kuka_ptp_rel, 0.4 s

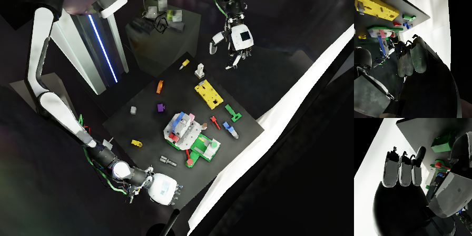R joints -26 -80 116 -86 21 25, 601 -255 45, -15 47 -87, -96 -29 0, 55, tips 35 114 71, 39 35 78, 22 74 5, 36 74 -9, 47 74 -25. L joints 52 -32 59 6 -30 5, 419 238 143, -4 -92 -38, 99 1 -12, 63, tips 43 -116 77, 41 -27 81, 28 -73 16, 41 -70 3, 56 -67 -11. Camera 691 -271 1244, -19 19 -96, 70 71 0

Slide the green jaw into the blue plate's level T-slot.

R: PTP_REL {A1 -1.53, A2 -1.21, A3 0.99, A4 4.49, A5 0.10, A6 -4.02}
R: GRIP(53.1)
L: GRIP(59.8)
